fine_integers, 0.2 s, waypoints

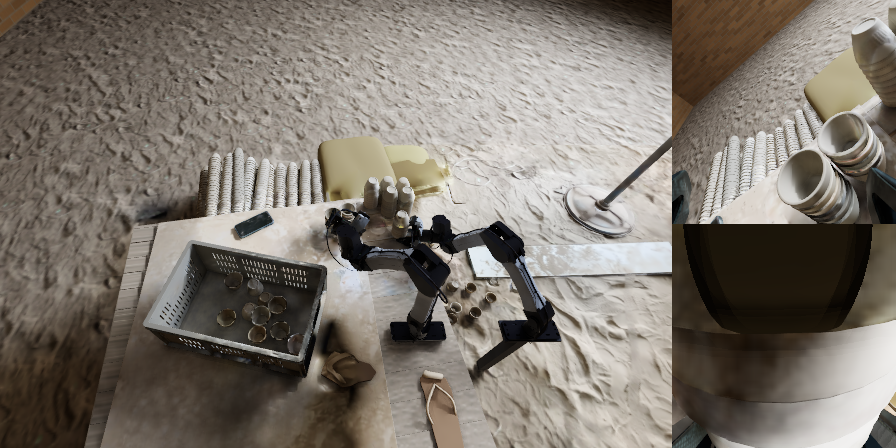R 440 213 2, 32 89 -32, 94 -35 -1, 69. L 375 476 215, 99 5 -15, -6 -78 -62, 97. Camera -426 542 1255, 59 -2 -81, -2 -100 2
44041,21344,166,-17431,-12021,-12389,6905,37495,47628,21494,-19878,6446,-16731,9750

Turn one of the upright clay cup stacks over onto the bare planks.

44067,21334,160,-17444,-12017,-12401,6574,37526,49423,18384,-21213,4868,-16801,9820
